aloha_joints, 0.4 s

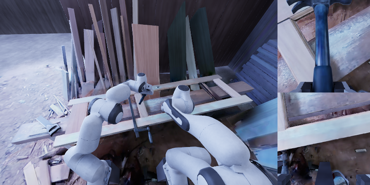R joints 0 -39 -1 -158 0 120 45, 334 -308 315, 2 1 -100, -1 -100 -1, 77. L joints -30 39 -3 -81 -5 125 35, 621 -99 208, 2 -13 -99, -33 -94 12, 24. Camera -126 -14 1059, 68 -2 -74, -4 -100 -1
[-0.517, 0.685, -0.051, -1.417, -0.082, 2.179, 0.613, 0.31, 0.002, -0.677, -0.018, -2.752, 0.000, 2.096, 0.785, 0.99]

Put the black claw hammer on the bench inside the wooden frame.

[-0.718, 0.816, -0.055, -1.192, 0.009, 2.067, 0.355, 0.00, 0.002, -0.677, -0.018, -2.752, 0.000, 2.096, 0.785, 1.00]
